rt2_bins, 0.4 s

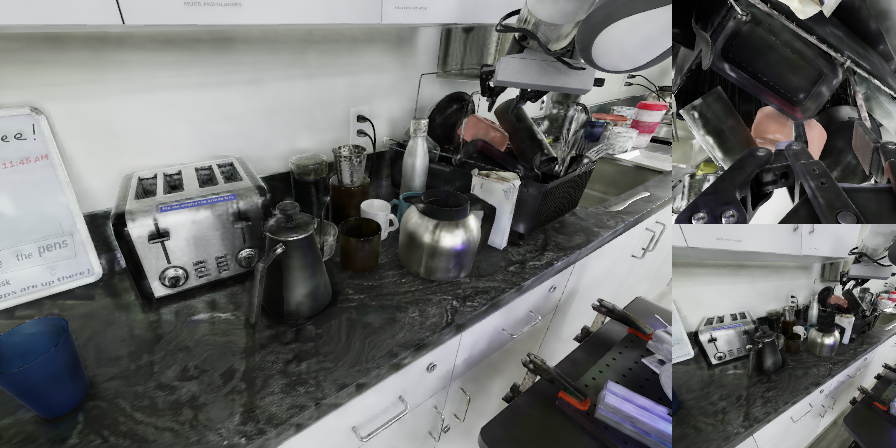R 478 -30 450, 48 -39 -79, 72 68 11, 39. Camera 54 634 583, 75 -44 -50, -52 -85 -3

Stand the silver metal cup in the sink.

0 151 168 117 126 123 148 140
